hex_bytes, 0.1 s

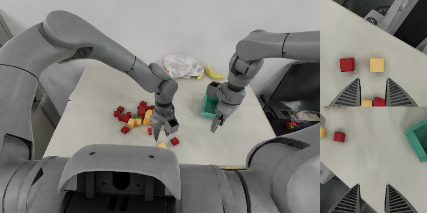R 277 660 488, 0 100 0, 74 0 68, 51. L 30 756 493, 0 100 0, -88 0 -48, 51. Camera 821, 2 74 67, 100 -3 0

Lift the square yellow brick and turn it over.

80080080080080080091F820808804800800800906
